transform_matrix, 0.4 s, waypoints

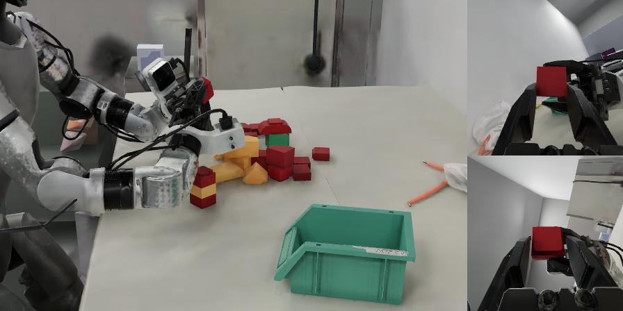R 321 37 180, 26 84 48, 17 45 -88, 39. L 318 49 175, 37 -81 45, -70 -56 -44, 31. Camera 307 -1015 516, 6 92 -39, 100 -6 0
right matrix: 0.951 0.167 0.259 0.321 -0.308 0.452 0.837 0.037 0.023 -0.876 0.481 0.180; gripper: 0.039
left matrix: -0.608 -0.703 0.369 0.318 0.153 -0.559 -0.815 0.049 0.779 -0.439 0.448 0.175; gripper: 0.031

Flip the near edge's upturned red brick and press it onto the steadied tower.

right matrix: 0.952 0.166 0.256 0.321 -0.305 0.452 0.838 0.037 0.023 -0.876 0.482 0.180; gripper: 0.000
left matrix: -0.605 -0.705 0.371 0.318 0.151 -0.559 -0.815 0.049 0.782 -0.438 0.445 0.175; gripper: 0.000
